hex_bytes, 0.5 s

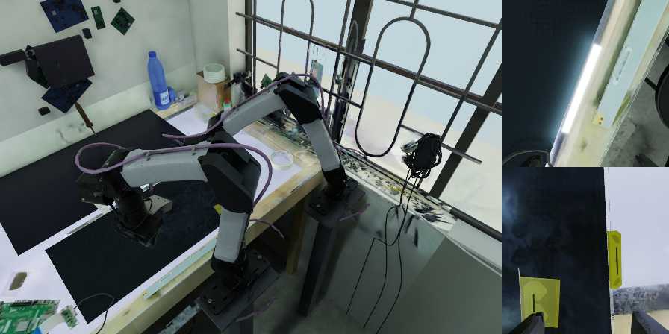R -91 800 738, 1 100 0, 76 0 65, 39. L -261 699 471, 1 100 -1, 90 -1 -43, 39. Camera 856, 0 69 73, 100 0 0

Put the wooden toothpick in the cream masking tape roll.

9AAB238337FC82251C9B1800800800800800800905
